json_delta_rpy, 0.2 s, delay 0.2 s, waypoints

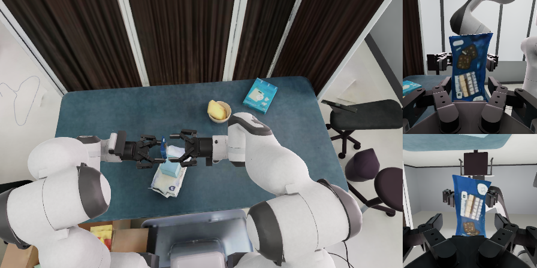R 413 81 288, -1 100 -3, -100 -1 1, 85. L 407 115 264, -2 -100 1, -100 2 3, 60. Camera 9 -22 1179, 46 -1 -89, 0 -100 1

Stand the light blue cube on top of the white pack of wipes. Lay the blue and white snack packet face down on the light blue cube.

{"right": {"position": {"x": 0.4, "y": -0.4, "z": 0.1}, "rotation": {"roll": 1.1, "pitch": -0.5, "yaw": -0.4}}, "left": {"position": {"x": 6.7, "y": -20.2, "z": -6.6}, "rotation": {"roll": 0.6, "pitch": -1.4, "yaw": 1.5}}}
